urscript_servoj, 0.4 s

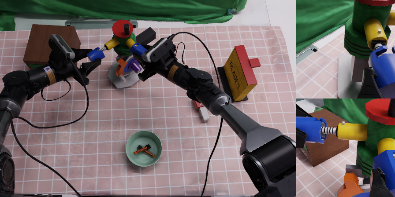R joints 26 103 -71 -67 -21 58, 440 15 212, 63 70 -33, 75 -67 0, 35. L joints 4 93 -59 91 -51 -70, 420 160 212, 59 -73 -34, -77 -64 2, 35. Camera 10 -3 912, 37 -1 -93, 1 -100 1
servoj([0.4522, 1.8017, -1.2315, -1.1700, -0.3652, 1.0150]) # right
rq_move(166) # right
servoj([0.0702, 1.6274, -1.0277, 1.5952, -0.8832, -1.2155]) # left
rq_move(167) # left

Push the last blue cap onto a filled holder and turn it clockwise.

rq_move(255) # right
servoj([0.0315, 1.6596, -1.0683, 1.5737, -0.8429, -1.2406]) # left
rq_move(255) # left
